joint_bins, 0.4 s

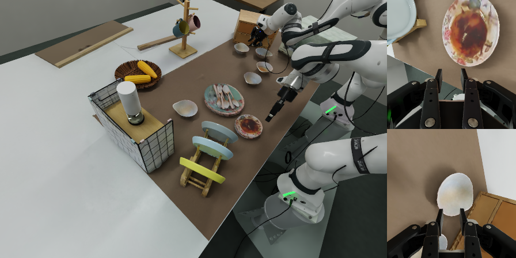R joints 16 20 -5 -108 -38 148 -22, 716 -253 119, 51 -24 -83, 75 -35 56, 30. L joints -51 -20 7 -150 30 98 -56, 286 301 109, -2 64 -77, -1 -77 -64, 33. Camera 263 988 723, 31 -50 -81, -74 -66 11

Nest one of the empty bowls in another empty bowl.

125 138 127 127 120 141 131 86 139 127 135 134 117 127 121 96
